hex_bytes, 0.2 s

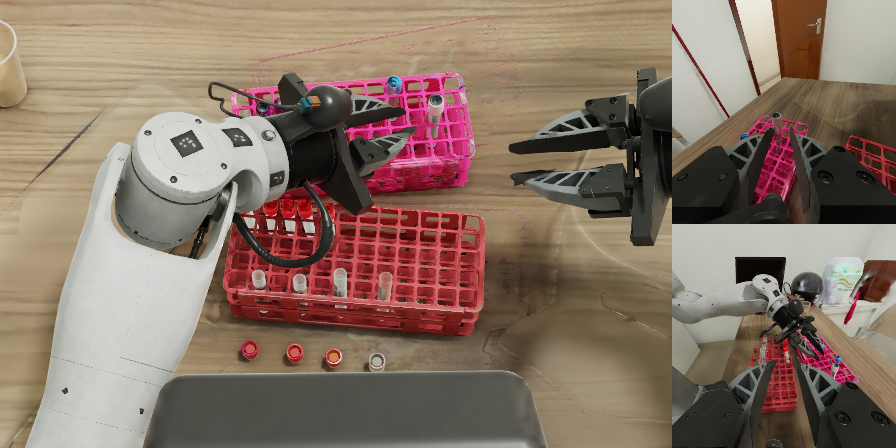R 143 632 374, -89 42 16, 18 0 98, 30. L 53 738 485, 77 41 50, 49 12 -86, 25. Camera 859, -1 89 45, 100 1 0

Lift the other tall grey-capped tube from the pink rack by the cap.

8038007FC800800800A368017FC7FC800800800AE9
